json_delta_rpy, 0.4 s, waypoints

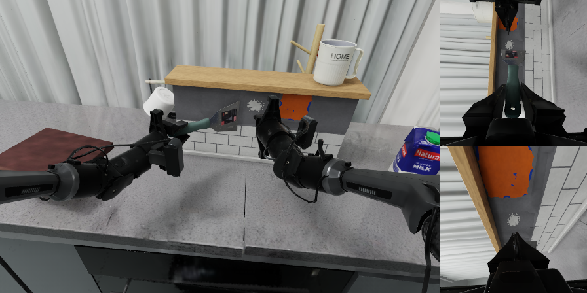R 471 -47 200, 96 29 -2, -3 1 -100, 0. L 402 143 184, 88 -47 -3, -4 -2 -100, 27. Camera -103 -1 503, 81 8 -58, 11 -99 2

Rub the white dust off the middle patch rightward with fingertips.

{"right": {"position": {"x": 16.8, "y": 22.6, "z": 0.4}, "rotation": {"roll": 0.0, "pitch": -0.1, "yaw": 1.7}}, "left": {"position": {"x": -3.8, "y": 42.2, "z": -1.0}, "rotation": {"roll": -0.8, "pitch": -0.4, "yaw": -1.6}, "grip": 0.16}}
